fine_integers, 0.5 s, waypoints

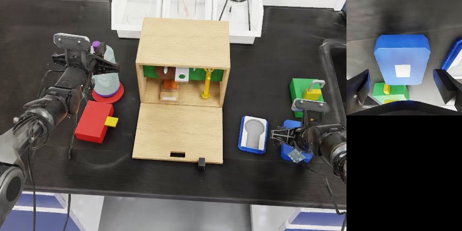R 487 -314 47, 52 -7 -85, 14 99 1, 88. L 643 226 195, 97 -12 -22, 12 99 0, 20. Camera 17 -17 816, 56 4 -82, 7 -100 0
48734,-31422,4711,1890,25825,-465,8801,64317,22592,19457,1129,17892,-867,1996

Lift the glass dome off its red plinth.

48745,-31422,4719,1891,25822,-464,8840,64534,23816,35353,937,17745,-620,0
